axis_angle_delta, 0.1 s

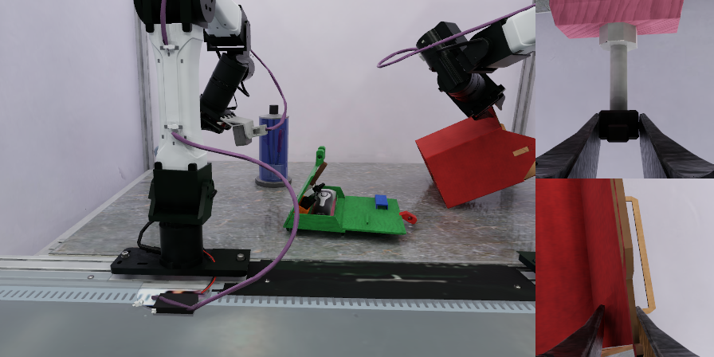R 314 -275 220, 76 -61 -22, -30 -63 72, 16. L 304 377 165, 12 49 -87, -98 22 -1, 22. Camera -551 157 300, 96 4 -26, 4 -100 0

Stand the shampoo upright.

right position: -0.3 -0.3 -1.4; rotation: -0.55 0.80 -0.24 3.6; gripper: 0.0
left position: -0.2 0.0 -0.7; rotation: 0.37 0.82 -0.44 0.3; gripper: 0.0
